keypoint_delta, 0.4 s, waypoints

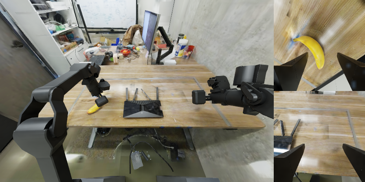R 334 347 296, -3 71 70, 100 -1 5, 86. L -249 446 354, -7 99 10, 61 13 -78, 65. Camera 539, -1 72 69, 100 1 0

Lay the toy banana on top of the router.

R500500500496500500505500501 L464509494533496512475506456
